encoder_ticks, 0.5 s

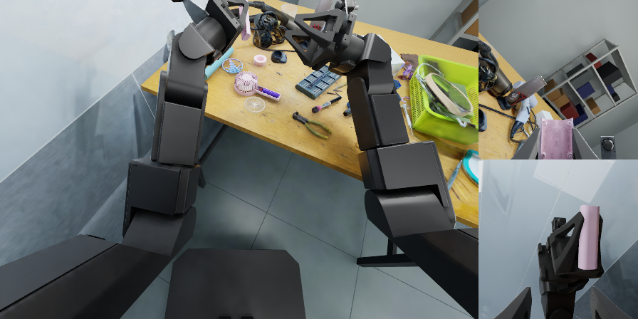R joints -35 15 12 -79 -115 9 67, 629 -86 210, 16 95 25, 48 15 -86, 42. L joints 28 7 -9 98 58 14 -35, 680 22 215, 82 -55 11, -39 -42 82, 22. Torso joints 60. Base. Camera 217 29 409, 49 -3 -87, 1 -100 4
1650,2221,2188,1149,744,2154,2811,42,2372,2128,1943,3163,2712,2211,1650,22,60,0,0,2048

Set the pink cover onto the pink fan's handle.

1650,2196,2189,1149,768,2140,2809,42,2372,2131,1930,3156,2807,2187,1734,0,60,0,0,2048
